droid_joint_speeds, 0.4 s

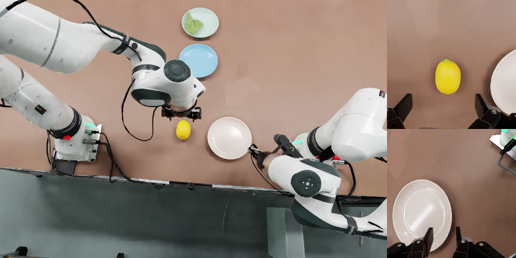R joints 62 -79 84 -168 61 112 123, -76 -252 126, 38 13 -91, -60 -72 -35, 37. L joints -35 -1 -52 -139 -2 139 -85, 41 47 154, 0 0 -100, 1 -100 0, 88. Camera -282 -19 1026, 31 2 -95, 8 -100 1

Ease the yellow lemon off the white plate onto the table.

[0.00, 0.01, 0.00, 0.00, 0.00, 0.01, 0.00, 0.59, 0.00, -0.01, 0.00, 0.00, 0.00, 0.00, 0.00, 0.00]
